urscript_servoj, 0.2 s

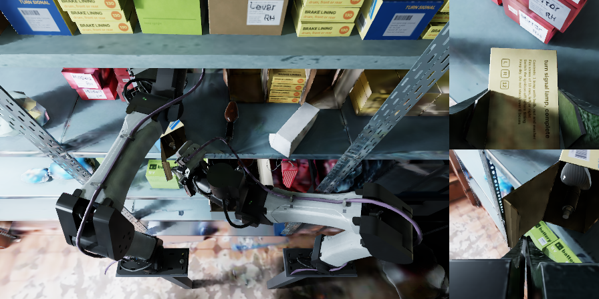R joints 70 84 50 27 14 1, 196 170 56, 56 82 -12, 82 -57 1, 0. L joints -17 84 84 -45 -45 -35, 376 247 100, 68 53 -51, 62 -79 0, 72. Camera -119 41 679, 52 -1 -85, 0 -100 1
servoj([1.2201, 1.4662, 0.8726, 0.4646, 0.2512, 0.0244]) # right
rq_move(255) # right
servoj([-0.2948, 1.4662, 1.4609, -0.7923, -0.7852, -0.6189]) # left
rq_move(44) # left

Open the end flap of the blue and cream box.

servoj([1.3418, 1.6218, 0.9499, 0.5150, 0.6251, 0.0885]) # right
servoj([-0.3006, 1.4741, 1.4574, -0.8031, -0.7538, -0.6214]) # left
rq_move(161) # left
